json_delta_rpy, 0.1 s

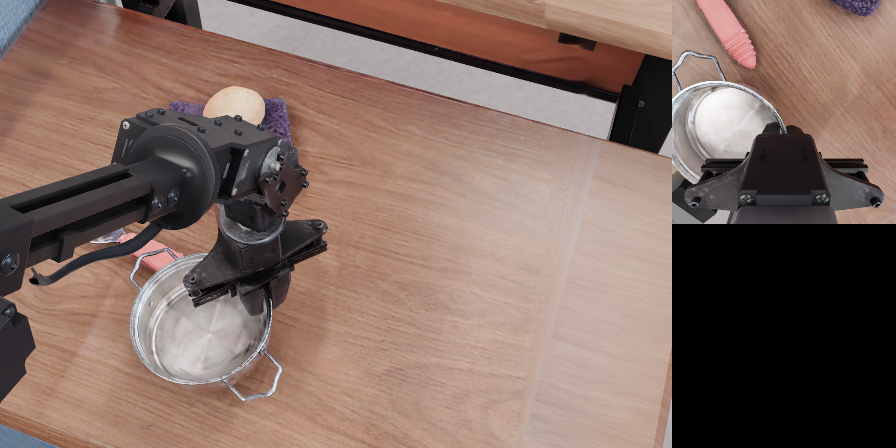R 286 -32 59, -1 1 -100, 75 -67 -1, 6. Camera 29 -187 620, 50 19 -85, 36 -93 0

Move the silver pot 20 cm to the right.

{"arm": {"position": {"x": 0.4, "y": -13.4, "z": 0.2}, "rotation": {"roll": 0.0, "pitch": -0.1, "yaw": -0.2}, "grip": 0.00}}
